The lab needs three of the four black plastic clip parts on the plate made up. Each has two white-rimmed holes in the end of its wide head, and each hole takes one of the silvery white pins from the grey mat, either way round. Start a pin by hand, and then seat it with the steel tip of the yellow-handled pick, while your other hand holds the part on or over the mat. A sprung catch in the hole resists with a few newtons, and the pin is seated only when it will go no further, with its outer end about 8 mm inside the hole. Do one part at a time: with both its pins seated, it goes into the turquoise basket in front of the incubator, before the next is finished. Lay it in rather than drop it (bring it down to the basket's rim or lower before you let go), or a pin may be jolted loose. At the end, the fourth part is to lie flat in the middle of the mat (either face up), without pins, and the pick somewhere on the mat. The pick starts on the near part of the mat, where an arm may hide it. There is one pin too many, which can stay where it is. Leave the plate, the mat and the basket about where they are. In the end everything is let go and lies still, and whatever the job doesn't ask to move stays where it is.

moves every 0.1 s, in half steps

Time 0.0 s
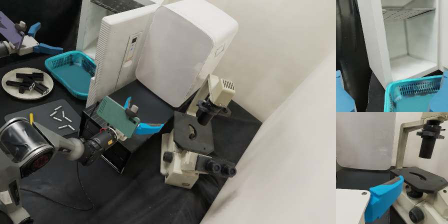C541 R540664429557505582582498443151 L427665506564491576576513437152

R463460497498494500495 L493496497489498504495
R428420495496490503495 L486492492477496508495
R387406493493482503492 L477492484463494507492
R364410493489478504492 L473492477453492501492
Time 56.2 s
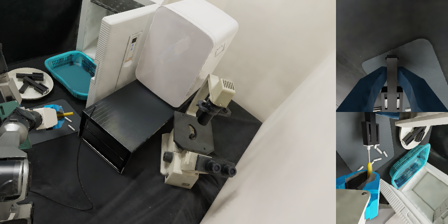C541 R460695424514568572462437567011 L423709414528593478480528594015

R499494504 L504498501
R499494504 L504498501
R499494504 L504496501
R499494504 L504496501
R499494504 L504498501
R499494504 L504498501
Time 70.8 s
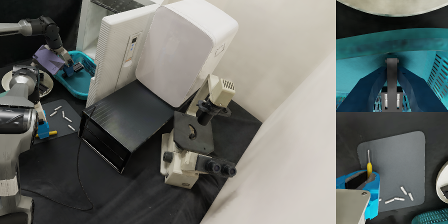C541 R449714410511599508451499587011 L445714506524594525427501568015

R495508497
R497508496
R497508496
R495508497
R495508497
R495508497
R495508497
R495508497
R495506497
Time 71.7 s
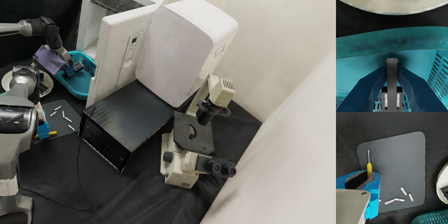C541 R449715410511599508451499587011 L446713506524594525427501568015

R497504496
R497502496
R500502498
hold
R500500500500500500514 L500500500498500500514
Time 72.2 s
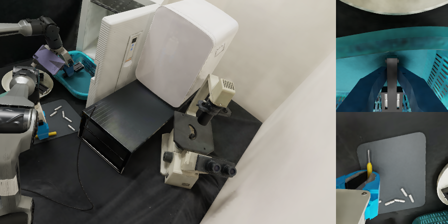C541 R448715409511599507451499587013 L446714506524594525427501568017

R500500500500500500507 L500500500498500500513
L500500500500500500507
L500494500
L502492500
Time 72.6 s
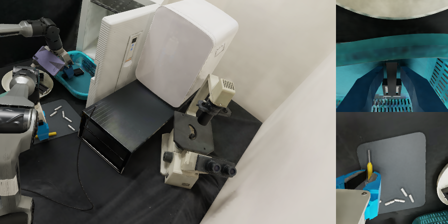C541 R448715409511599507451499587018 L445715506523594524427501568027

L502488502
L505486503
R498480502 L500464500
R499458504 L498442498505500495500
R497450527507536505500 L477398484508502490500
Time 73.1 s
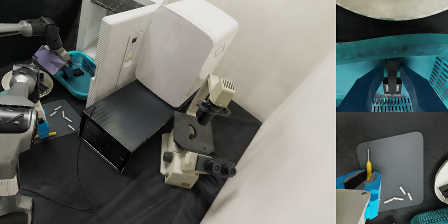C541 R448713411511599508452498588018 L445713505524594524427501568027

R496452542512572508500 L458362471514502487500
R496468545515604513500 L419386450509514496500
R498482541515618515500 L390428435505526507500
R500490535513624516500 L374476426501540516500
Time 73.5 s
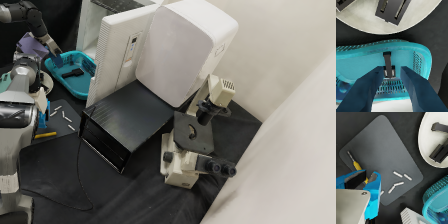C541 R446708418509599511502489599018 L432697497526593527433497574027

R504492532514626518500 L373500422497548519500
R510492531514626518500 L375506422499552516500
R512492530512626518500 L375506420501552514500
R512492532512626520500 L379508421500542510500
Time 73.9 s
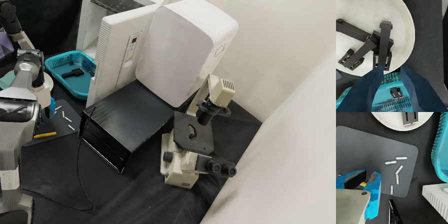C541 R445708423506599512566487574018 L409699484522596519455493589027

R510492533512626520500 L386512424497534507500
R512492532512624522500 L433518450494520503500
R511492535512624522500 L474524472492512501500
R510494543512616522500 L502514489494506499500
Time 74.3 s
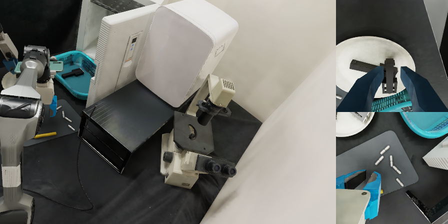C541 R445707429503599515599494515018 L397703476520597514465494594027

R507496549514608522500 L509504496
R507510539507570513500 L508498499
R509524527501540506500 L508496499
R509518517500514500500 L508496499
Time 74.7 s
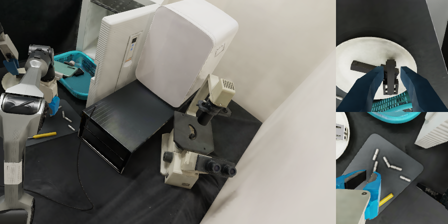C541 R444710435503599517598501478018 L398704476520597513466495594027

R509508506500506498500 L508496499
R508496509 L508496499
R508492509 L508496499
R507494507 L506496499
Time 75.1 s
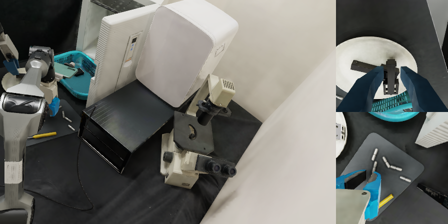C541 R445711435503599516597501477018 L398704476521597513466495594027

R507494507 L506496499
R507494507 L504496501
R507494507 L502496502
R507494505 L502496502
R507494505 L502496502
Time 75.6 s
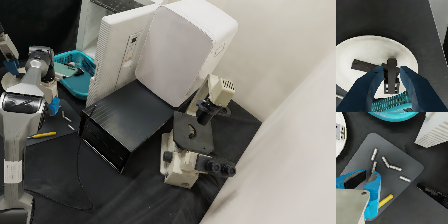C541 R445711435503599516597501477018 L398704476521597512466496594027

R507494505 L502496502
R505494505 L500496502
R505494505 L500496502
R505494503 L500496502
R505496503 L500496502
R507496503 L500496502
R505496503 L500496502
R505496503
R505496503
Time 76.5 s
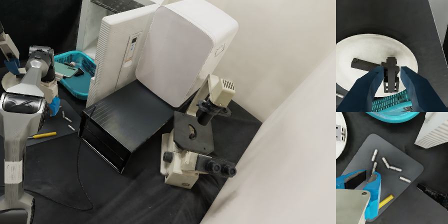C541 R445711435503599517597501477018 L399703476522597513466495594027

R506496501
R506496501
R504496501
R504496501
R504496501
R507502503500504498500 L500512500496500503500
R509508502 L500524500493500505500
R509520502496504499500 L500530500493500505500
R506530499494502499500 L500532498493500505500
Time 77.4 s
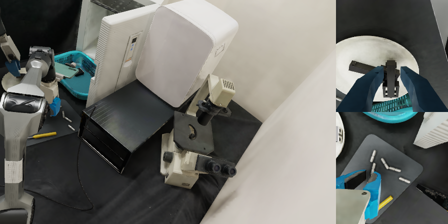C541 R446713436504599516597500475018 L399706477520597510466498594027

R504530501 L502528500
R502524502 L504526499
R501514504 L508522500
R501510504 L513520504
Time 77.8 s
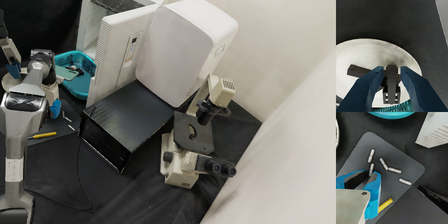C541 R446716436505599514597499475018 L399710477519598507466500594027

R502506502 L515516505
R502506500 L517512505
R503506495 L515506505
R503508493 L518500509
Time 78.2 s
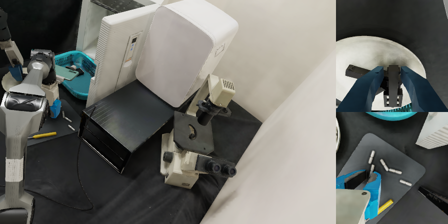C541 R446716437505599515597499475018 L401712477518598506467500594027

R501508494 L518498511
R501506494 L514498510
R501504496 L509500506
R501506494 L507500505
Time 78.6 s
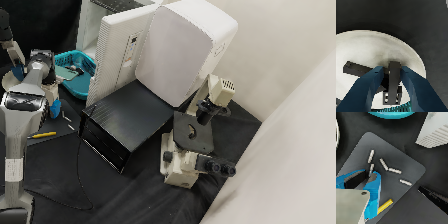C541 R446717436505599515597499475018 L403712477519598506466500594027

R501504494 L505498503
R501504494 L505498503
R501504494 L505498503
R501504494 L505498503
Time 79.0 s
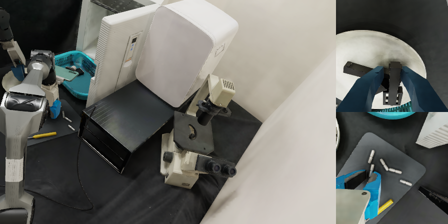C541 R446717436505599515597499475018 L403712477519598506466500594027

R501504494 L505498503
R501504494 L503498504
R501504494 L501498506
R501504496 L501498506
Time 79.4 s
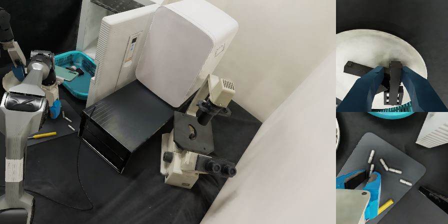C541 R446717436504599515597499475018 L403712477518598507466500594027

R501504496 L501498504
R501504496 L501498504
R501504494 L501500504
R501504494 L501498504
R501504496 L501498504
R501504496498498500495 L501500504502500500495
R501504496498498500495 L501498504502500500495
R501504496498498500493 L501500504502500500492
R503502495498500500494 L498500502502500500492
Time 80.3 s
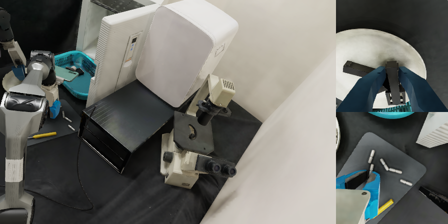C541 R446717436504599515597500475011 L403712478518598507466499594018

R503502495498500498495 L498500502502500500492
R501502496498500498495 L500500502500500500493
R501502496498500500495 L498500500500500500494
R501502496498500500495 L498500500500500500495
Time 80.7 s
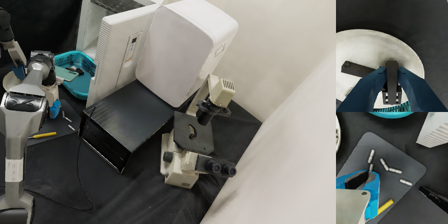C541 R446717436504599515597500475008 L403711478519598508466499594015

R501502496498498500506 L498500498500500500495
R501502496 L498500500500500500506
R501502496
R501480496
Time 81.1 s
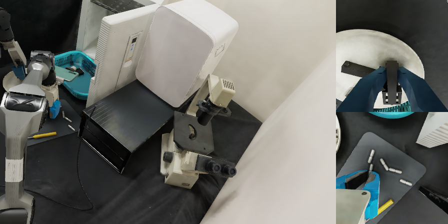C541 R446717436504599515597499475008 L403711478519598508466499594015

R503458495502500500500
R507438497504466489500 L498478498502500500500
R508422500508432478500 L498458498504500499500
R510424508514402465500 L512444457504502491500
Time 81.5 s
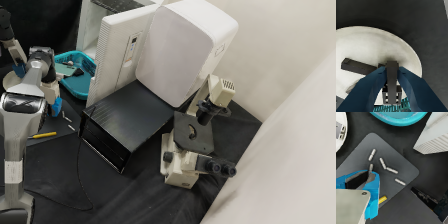C541 R448710435507598517600493494008 L404708478520598509466498594015

R506434509516390458500 L524436412503506483500
R503448507516384454500 L536458377494514471500
R502456512515384452500 L540484358485520462500
R503454516517384448500 L544500355483524452500
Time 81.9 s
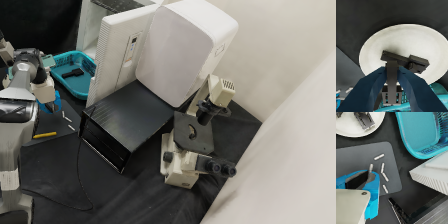C541 R450704433515594530580471552008 L409702459534594504474506596015

R501452518518384446500 L547500363488522445500
R501450518520386443500 L550496368493514444500
R499450518519386441500 L554492368496508446500
R499446518519388439500 L553498372496502458500
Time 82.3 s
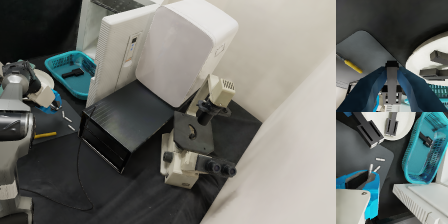C541 R452699433517587546525451583008 L416703436559580495485517597015

R497442519521388437500 L551502374498500468500
R497432515521400441500 L537516418498498480500
R496422513520410445500 L521526459498496488500
R488446510516444464500 L510518490499496494500
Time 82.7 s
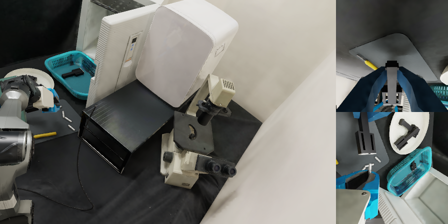C541 R453692433513578561464447577007 L421706423567574495487519597015

R475476509513470481500 L506506499
R475492507507490497500 L504500497
R480490510506494499500
R486482513506496501500
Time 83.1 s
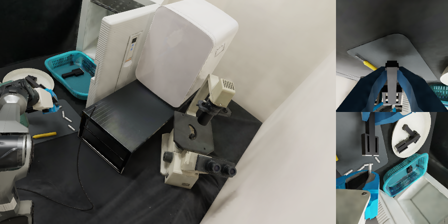C541 R452692433512577563457447573007 L421707423567574495486519597015

R488482512506496501500
R488482514506494501500
R488482512506494499500
R488482512506496499500
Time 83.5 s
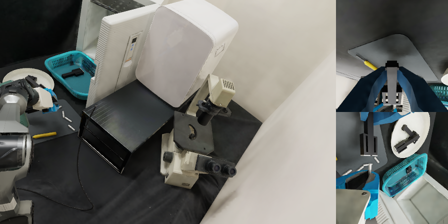C541 R451692433512577563456447573007 L421707423568573495486519597015

R488484510506496501500
R490484510506496501500
R490484510506496501500
R490482512506496501500
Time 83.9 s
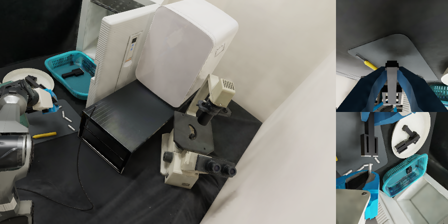C541 R451692433512577563456447573007 L421707423568573495486519597015

R490480512506496501500
R490480512506496501500
R490486510504498501500
R492490510502498500500
R488486510504498501500
R486480511504496501500
R484478513506496501500
R484476513506496501500
R478482510504494501500
R471486510504492499500
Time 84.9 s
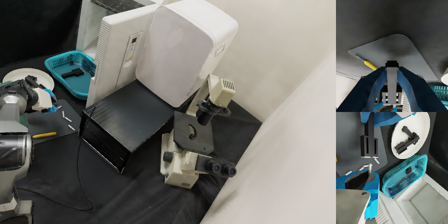C541 R450692433511577563456447572007 L421707423568573495486519597015

R474486511504494501500
R476488511504494501500
R480488510502494500500
R478490510502494500500
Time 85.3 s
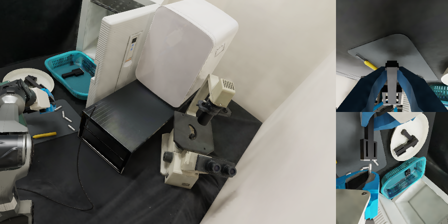C541 R448693433510577563454447572007 L421707423568573495486519597015

R477492508502494500500
R475492509502494500500
R477492508502494500500
R475494507502494500500
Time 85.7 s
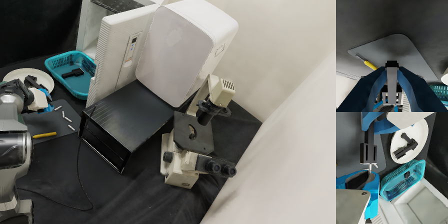C541 R446693432509577563453448571007 L421707423568573495486519597015

R475492507502494500500
R477492508502494500500
R480490510
R480488510504496501500 L503496504
R480488510 L503496504
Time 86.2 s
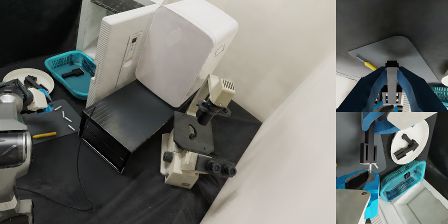C541 R446694432510577562452449571007 L421707423568573495486519597015

R480488510502496502500 L503496504
R480490510502494502500 L502498502
R481490510502494502500 L502498502
R481490510502496502500 L502496502
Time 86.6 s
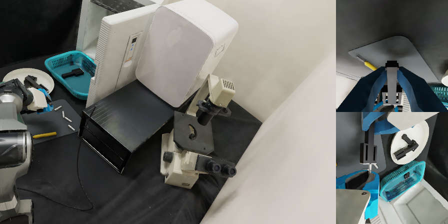C541 R446694432510577563451449571007 L421707423568573495486519597015

R481490510 L502496502
R481490510 L503498504
R481490508 L503498504
R481490508 L502496502
R481490508 L502496502
R486484511505498503500 L502498502
R491480516507500505500 L503498504
R488478514507500505500 L502496502
R486474513507498505500 L502498502
R483478517507498503500 L502498502
